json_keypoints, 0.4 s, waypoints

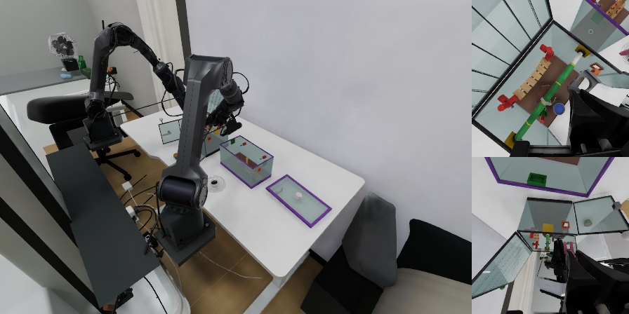R 351 48 185, 3 67 -74, -100 -4 -7, 9. L 359 153 123, 24 -38 -89, -78 -62 5, 10. Camera -149 -625 653, 55 57 -61, 72 -69 0
{"right": {"points": [348.2, -32.5, 273.7, 365.7, 49.0, 186.2, 337.1, 47.8, 184.1]}, "left": {"points": [330.7, 198.5, 230.9, 347.8, 144.1, 124.2, 371.1, 162.5, 122.7]}}

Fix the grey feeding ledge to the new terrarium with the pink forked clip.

{"right": {"points": [348.1, -35.9, 259.2, 362.3, 45.0, 171.1, 342.3, 44.4, 169.7]}, "left": {"points": [330.9, 197.8, 220.9, 350.5, 147.3, 113.3, 366.3, 159.5, 112.4]}}
